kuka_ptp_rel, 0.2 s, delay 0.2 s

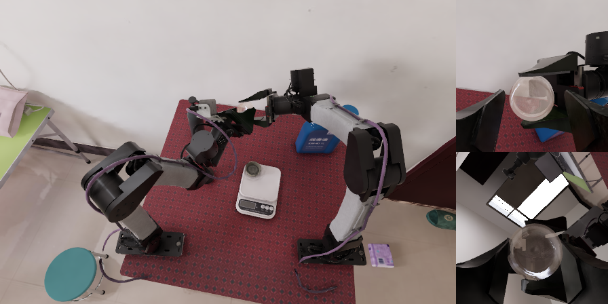R joints 16 106 76 -13 -59 93, 369 3 230, 12 93 -35, -69 -18 -70, 55. L joints -42 92 31 73 -20 -30, 357 12 245, 91 -36 20, -41 -72 56, 72. Camera -141 32 864, 49 2 -87, 5 -100 0

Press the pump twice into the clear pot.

R: PTP_REL {A1 1.36, A2 2.07, A3 4.16, A4 -2.32, A5 2.96, A6 -12.56}
R: GRIP(39.8)
L: PTP_REL {A1 7.16, A2 -4.29, A3 3.51, A4 -13.32, A5 9.65, A6 7.20}
L: GRIP(29.9)
